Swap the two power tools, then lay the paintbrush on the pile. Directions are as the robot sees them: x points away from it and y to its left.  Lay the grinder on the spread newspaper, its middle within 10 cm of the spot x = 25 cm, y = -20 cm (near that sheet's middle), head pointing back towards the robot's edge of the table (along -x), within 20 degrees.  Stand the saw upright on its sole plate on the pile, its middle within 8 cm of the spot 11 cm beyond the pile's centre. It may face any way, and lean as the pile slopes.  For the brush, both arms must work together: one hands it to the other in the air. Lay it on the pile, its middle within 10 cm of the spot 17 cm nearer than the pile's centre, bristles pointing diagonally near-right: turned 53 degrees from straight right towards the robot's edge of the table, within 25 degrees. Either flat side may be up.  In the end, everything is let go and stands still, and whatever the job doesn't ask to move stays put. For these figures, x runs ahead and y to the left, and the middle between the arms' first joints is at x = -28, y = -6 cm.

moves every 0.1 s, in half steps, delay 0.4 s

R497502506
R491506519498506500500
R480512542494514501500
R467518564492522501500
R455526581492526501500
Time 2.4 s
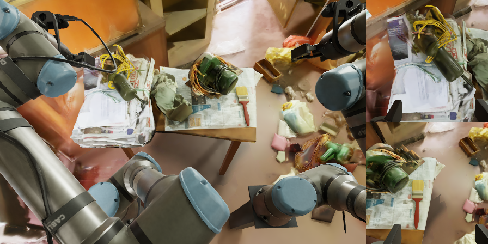C561 R597628378496587549600502505087 L417631375500588547600499501088

R439536594492532499500
R425546605492536497500
R410554611495538495500
R400564611497540494500
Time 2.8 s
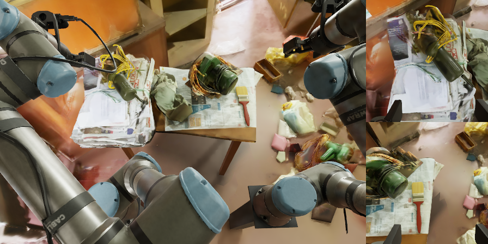C561 R592631388501589546600502494087 L417631375500588547600499501088

R386572609501540494500
R377580604503540492500
R372586593507538493500
R372588581511536491500
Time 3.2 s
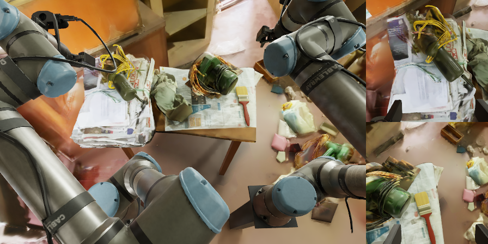C561 R579639405511590541596500474087 L417631375500588547600499501088

R375588570513532492500
R381584556515528492500
R395578544513524496500
R411568532513518496500
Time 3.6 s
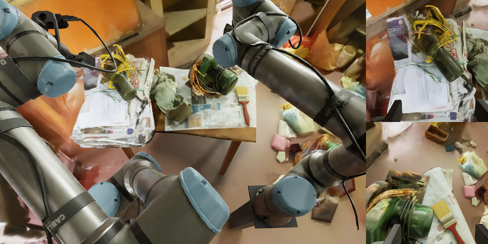C561 R557654423526589539587496450087 L417631375500588547600499501088

R432552523510514497500
R458532512508508497500
R483514506
R496502501
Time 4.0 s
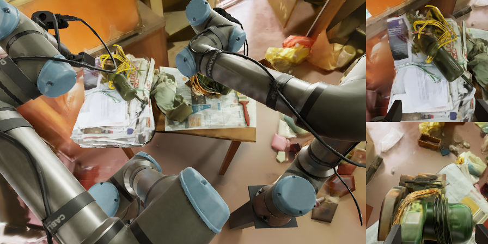C561 R534670433537583541576498435087 L417631375500588547600499501088

hold
hold
hold
L497504504
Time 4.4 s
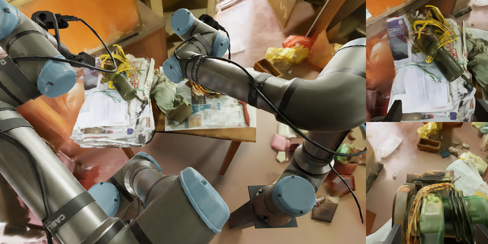C561 R529674435539581543574500432087 L417631375500588547600499501088

L492512511498496500500
L486528526496490499500
L482542540494484499500
L480558554492480499500
L481570562492476499500
L486582571494474499500
L496588576496470501500
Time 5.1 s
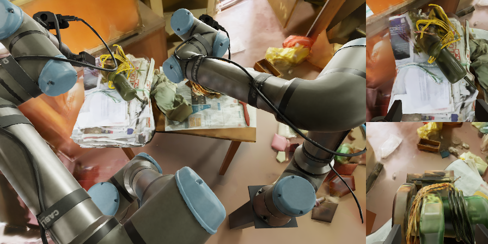C561 R529674435539581543574500432087 L415634378498589546600499505088

L505594581497468504500
L517598581499468504500
L526600576503468505500
L535598567506468503500
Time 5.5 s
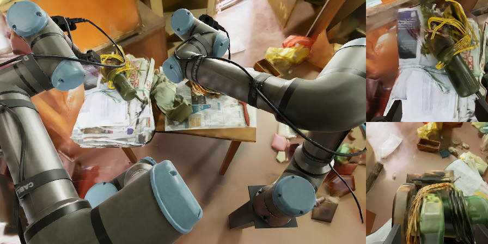C561 R529674435539581543574500432087 L412649391491591541597499523088

L540592560508470503500
L544584550508474503500
L543574540508478503500
L540560530508480503500
